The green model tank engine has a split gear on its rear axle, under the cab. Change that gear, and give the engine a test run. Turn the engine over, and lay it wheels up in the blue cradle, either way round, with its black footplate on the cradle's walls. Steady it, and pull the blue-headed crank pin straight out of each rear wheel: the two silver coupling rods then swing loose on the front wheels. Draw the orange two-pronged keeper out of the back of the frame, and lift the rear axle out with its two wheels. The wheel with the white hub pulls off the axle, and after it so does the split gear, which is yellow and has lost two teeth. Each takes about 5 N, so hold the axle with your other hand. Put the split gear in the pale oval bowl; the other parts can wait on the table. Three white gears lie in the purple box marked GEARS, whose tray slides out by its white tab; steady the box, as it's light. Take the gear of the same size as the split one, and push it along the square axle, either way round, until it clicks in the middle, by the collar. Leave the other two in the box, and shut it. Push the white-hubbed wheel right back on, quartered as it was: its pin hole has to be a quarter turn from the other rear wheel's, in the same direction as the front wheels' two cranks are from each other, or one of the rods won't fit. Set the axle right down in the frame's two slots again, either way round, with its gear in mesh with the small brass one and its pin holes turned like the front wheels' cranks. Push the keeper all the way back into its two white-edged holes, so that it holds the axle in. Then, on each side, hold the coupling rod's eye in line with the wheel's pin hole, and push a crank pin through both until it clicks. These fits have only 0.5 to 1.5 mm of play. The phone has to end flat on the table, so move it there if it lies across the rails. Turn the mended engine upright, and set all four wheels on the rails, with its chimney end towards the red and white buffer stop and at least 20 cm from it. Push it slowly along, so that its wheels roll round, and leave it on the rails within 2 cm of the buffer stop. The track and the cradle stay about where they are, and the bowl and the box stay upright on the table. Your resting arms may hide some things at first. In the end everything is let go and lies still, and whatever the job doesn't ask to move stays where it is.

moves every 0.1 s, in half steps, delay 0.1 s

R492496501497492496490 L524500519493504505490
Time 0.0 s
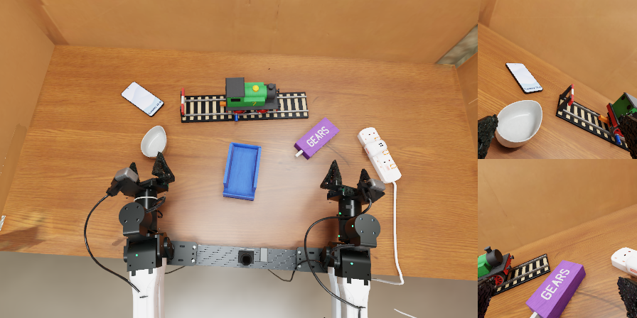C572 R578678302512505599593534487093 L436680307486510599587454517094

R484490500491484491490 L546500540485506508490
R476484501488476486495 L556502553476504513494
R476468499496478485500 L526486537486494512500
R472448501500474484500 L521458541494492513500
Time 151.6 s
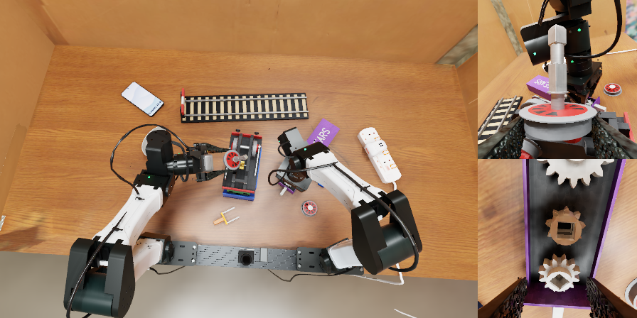C572 R543717302498600502585502447044 L498675305598515514511524404047

R504524498
R504518497
R504512497
R504508498
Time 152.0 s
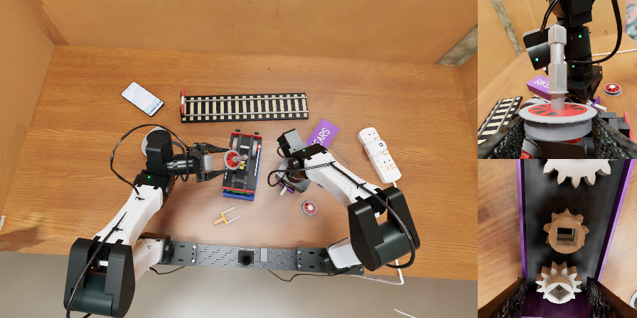C572 R543719301498600502585502447044 L498675305598515514511524404047

R504508500
R504508500
R502506500
hold
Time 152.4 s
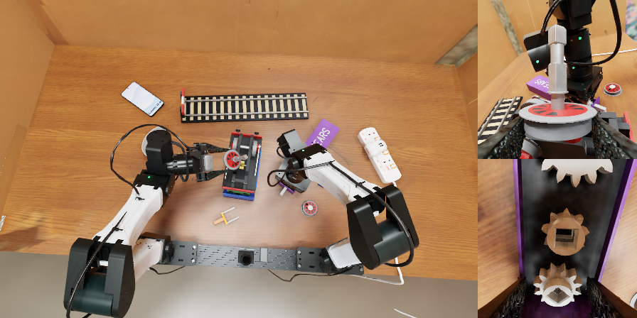C572 R543720301499600501585501448044 L498675305598515514511524404047

hold
hold
hold
R502500502500500500471
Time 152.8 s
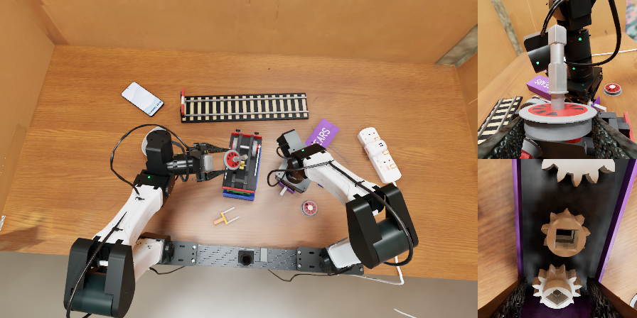C572 R543720301499600500586501449044 L498675305598515514511524404047

R502500500500502500471
R502498500500502500483
R502498502500502500483
R500498500500502500483
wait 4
R500474498500500500490
R500450498500498500490
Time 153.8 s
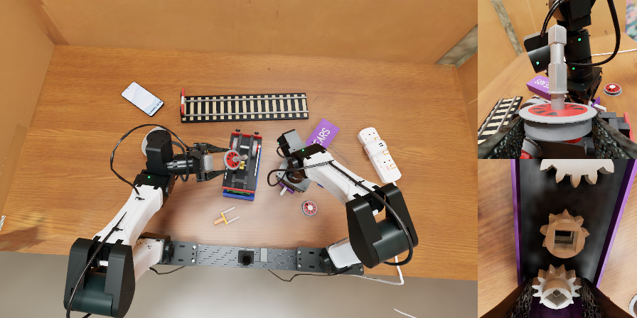C572 R544720301499600499586500449033 L498675305598515514511524404047

R487428507510482503490
R473414525523468507490
R467416524527456509490
R464426518525448509490
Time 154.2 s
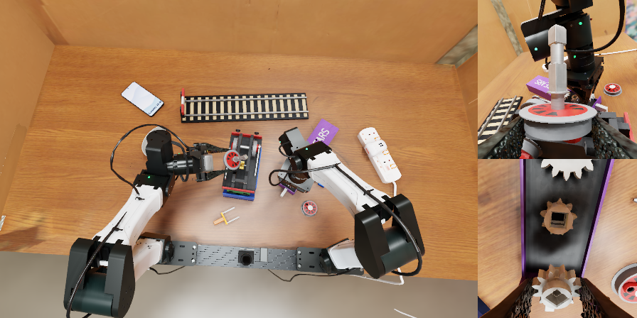C572 R543712299499600500589501454033 L498675305598515514511524404047

R464430516525444507490
R462430514525442509490
R462428514525440509490
R462426514527440509490
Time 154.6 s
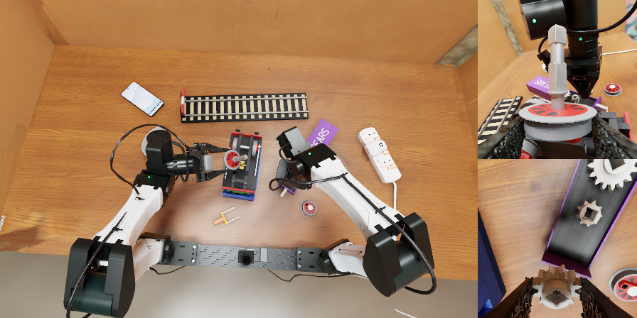C572 R539704300494599509597508478033 L498675305598515514511524404047

R460426511527440509490
R461426509525440509490
R461426507525440507490
R461426507525440509490
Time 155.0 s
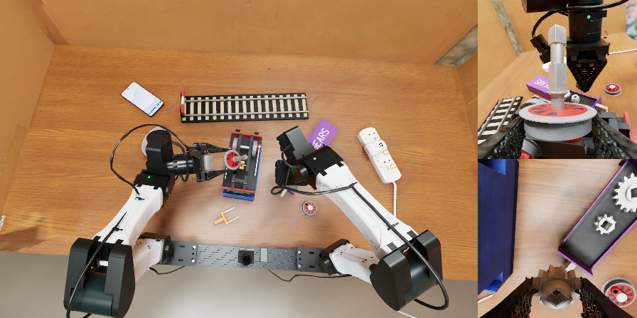C572 R536697300489598515599511501033 L498675305598515514511524404047

R461424505527440509490
R461424505527440509490
R459424503527440509490
R459424503525438509490
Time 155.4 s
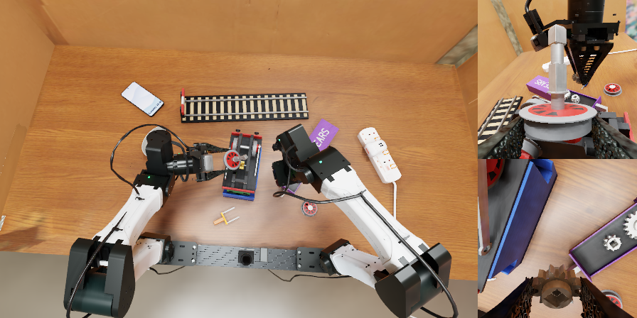C572 R532689300481596520595513528033 L498675305598515514511524404047

R460422501525438509490
R458422499527438509490
R458422497527438511490
R460420497527438511490
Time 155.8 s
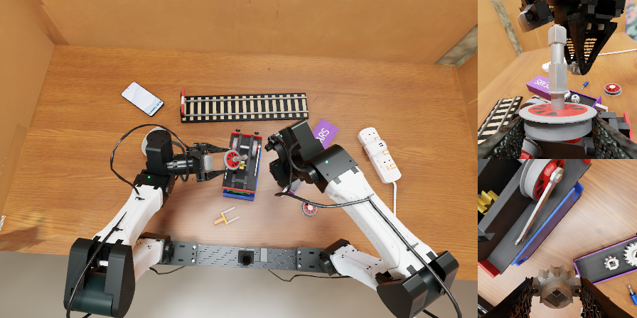C572 R527680301471593523582511556033 L498675305598515514511524404047

R462420497527440511490
R462420499527440511490
R462422497527440511490
R460424495527438511490
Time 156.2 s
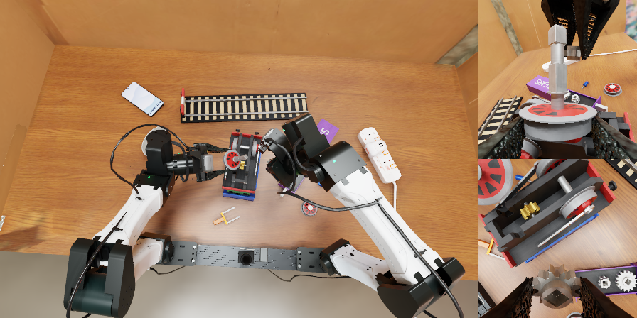C572 R523671300462590523563508577033 L498675305598515514511524404047

R460430495525438509490
R460432497525438509490
R462434497525440509490
R462432495525440511490
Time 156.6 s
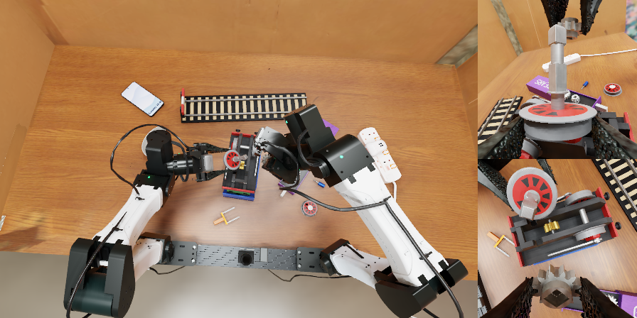C572 R519662300453586519540501592033 L498675305598515514511524404047

R462432495525440511490
R462434497525440511490
R464458500521454511490
R466478500515468508490
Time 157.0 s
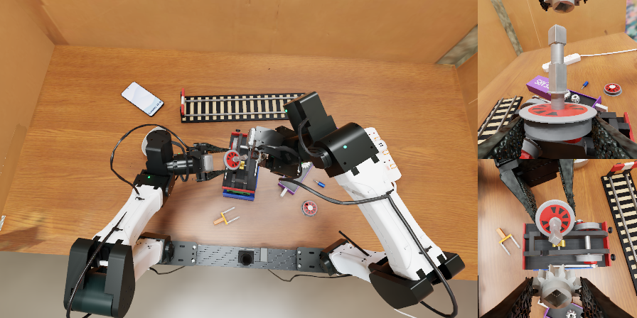C572 R515655300446583513514493599033 L498675305598515514511524404047

R470492498511478507490
R472494501509484507490
R472498497505486505490
R477502491504488502490
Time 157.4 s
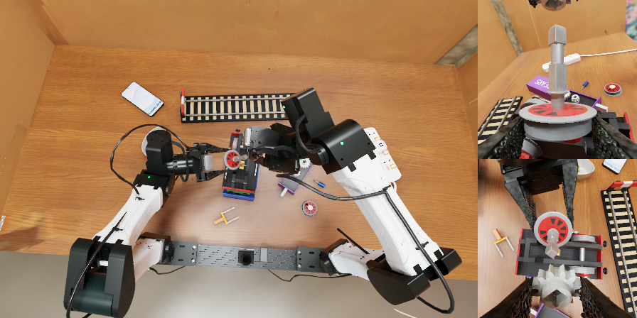C572 R512654301443581513506488599033 L498675305598515514511524404047

R479506493502490502490
R481508494500494504490
R483512494
R485512492
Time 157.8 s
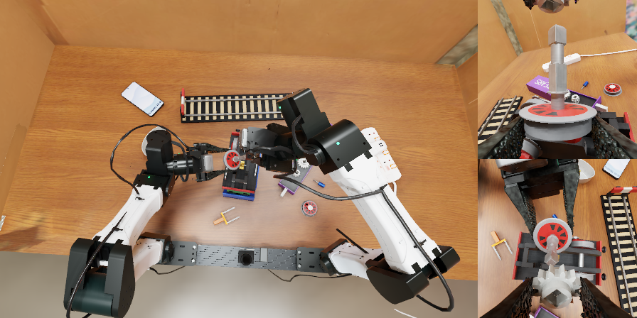C572 R510655301442581514504487599033 L498675305598515514511524404047

R487508490
R487506490
R489506491
R489504491
R489504491
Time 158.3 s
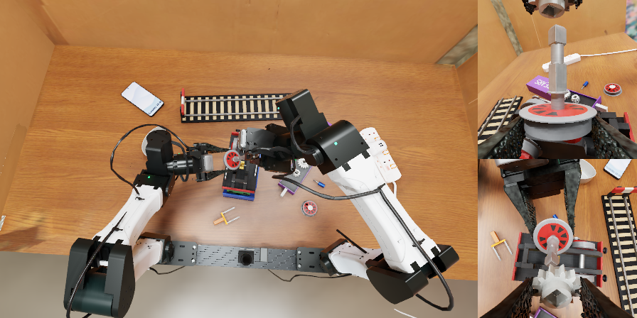C572 R510655301442581513504487599033 L498675305598515514511524404047

R491502493
R493502495
R496502498
hold
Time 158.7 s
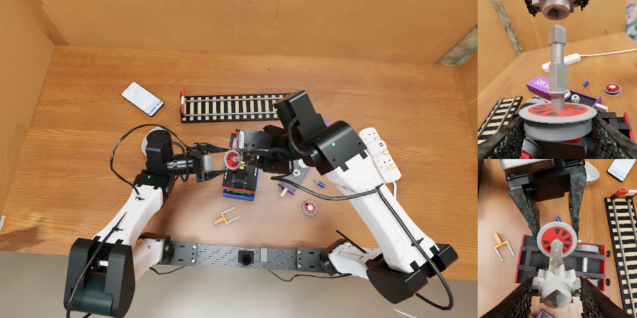C572 R509656300442580512503488599033 L498675305598515514511524404047

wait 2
R500502500
R500504502
R500506502
R498506502
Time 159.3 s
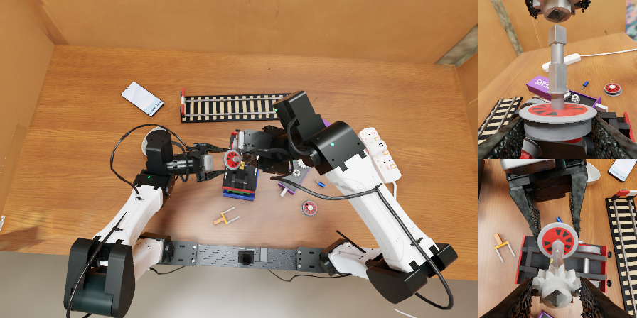C572 R509656300441580511502488599033 L498675305598515514511524404047

R498508502
R498506500
R496508500
R496506502
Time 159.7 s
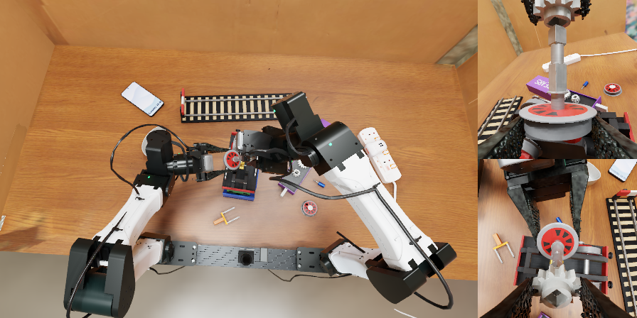C572 R508657301441580511502488599033 L498675305598515514511524404047

R496506502
R498508502
R498506502
R500504500
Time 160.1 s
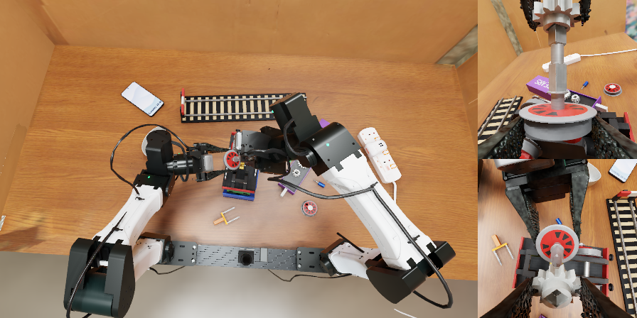C572 R507658301441580511502488599033 L498675305598515514511524404047

hold
hold
R500506498502498496490 L503494494502502498490
R498510498505494495490 L505488491504506497490
R498514498505494495490 L506482487506508497490
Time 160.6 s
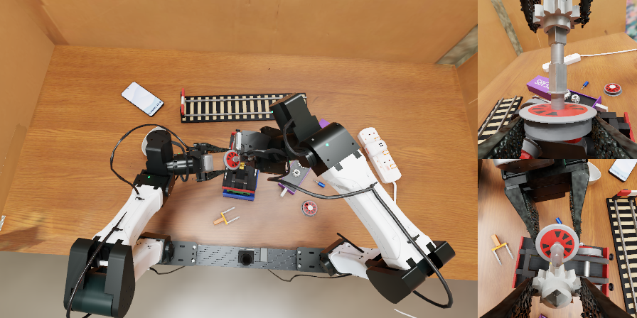C572 R507659301441580511503488599033 L498675305598515514511524404047

R500518498501496494490 L508480485505512495490
R496522498501496494490 L508480485505510495490
R494524499498498496490 L508480487505510495490
R494528503 L505484489504508497490
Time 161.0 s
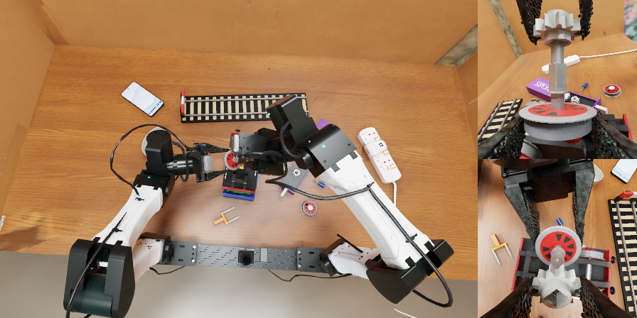C572 R506660300441580511500487599033 L498674304598514513510526404047

R494530503 L505486491502508496490
R492532503499502494490 L505484489504508497490
R490534503497502494490 L505484489504508497490
R490534503497502494490 L505484489504508497490
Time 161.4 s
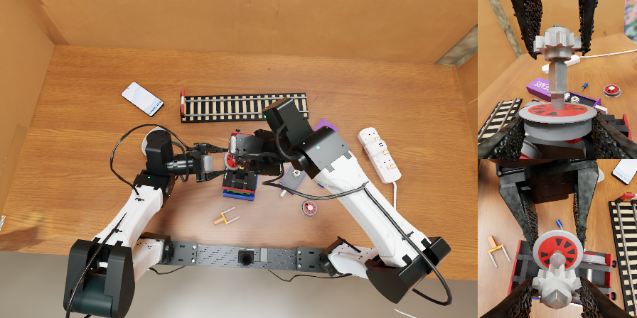C572 R504663301441580511500486599033 L498674304598514514510525404047

R492534503497502496490 L505484491504508497490
R490536503497500494490 L505486491504508497490
R490538503497500494490 L503486490504508497490
R490540503497500494490 L503488492502508496490
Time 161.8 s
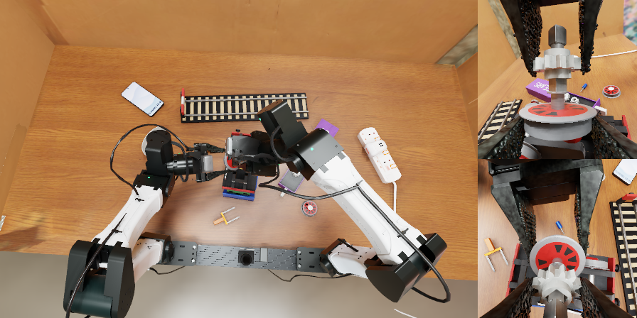C572 R502665301441580512500486599033 L498674304598514513509525404047

R490540503495500493490 L503488492502506496490
R492538501495500493490 L503490492502506496490
R494536501495500493490 L503490490502506496490
R496536500495500493490 L503490490504506497490
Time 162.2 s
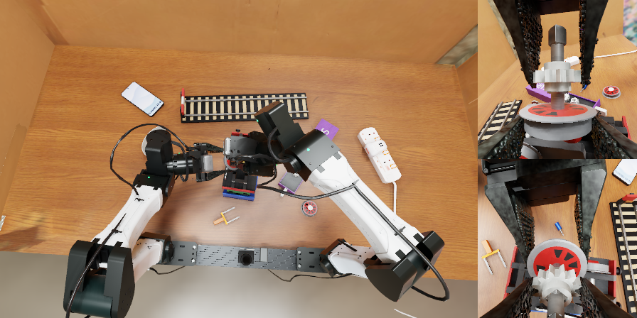C572 R501666302441580512501485599033 L498674304598514513509525404047

R498530500495500493490 L501494494502504498490
R500526502497500494490 L498498498502502498490
R500526502497500494490 L498500500500502500490
R500522504497500494490 L496504502500500500490
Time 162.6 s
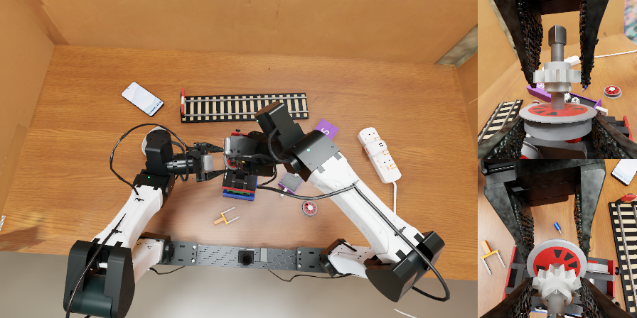C572 R501666302441579513501485599033 L498674305598514514510525404047

R502518504498500496490 L496506503500496502490
R502516504 L496508503
R502518504 L496506503
R500518504 L496506503
R502518504 L496506503
R502518504 L496506503
R502518504 L496506503
R502518504 L496506503
R502516504 L496506503
R502516504 L496506503
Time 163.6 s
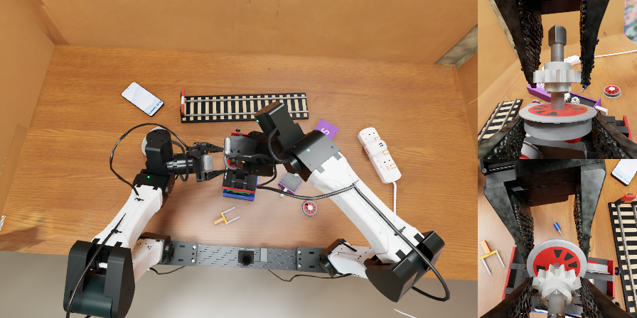C572 R501666302441579513501485599033 L498674305598514514510525404047

R502518502 L496506502
R502516502 L498506502
R504514500 L498504500
R504514500 L498504500
